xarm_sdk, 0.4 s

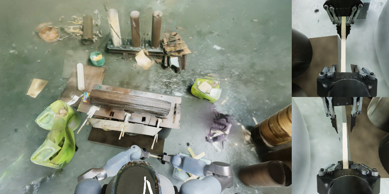R 294 -120 197, 23 46 -86, 97 -22 15, 14. L 310 -26 218, 13 -30 -95, -96 21 -20, 41. Camera 31 -25 1736, 49 1 -87, 2 -100 0
right.set_servo_cartesian([294.0, -119.8, 197.5, 170.3, -29.6, 82.2])
right.set_gripper_position(118)
left.set_servo_cartesian([309.5, -25.5, 218.3, -168.2, -14.8, -105.4])
left.set_gripper_position(334)

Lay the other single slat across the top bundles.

right.set_servo_cartesian([294.0, -119.9, 197.6, 170.4, -29.6, 82.2])
right.set_gripper_position(0)
left.set_servo_cartesian([308.2, -26.5, 225.2, -167.8, -15.0, -105.9])
left.set_gripper_position(337)
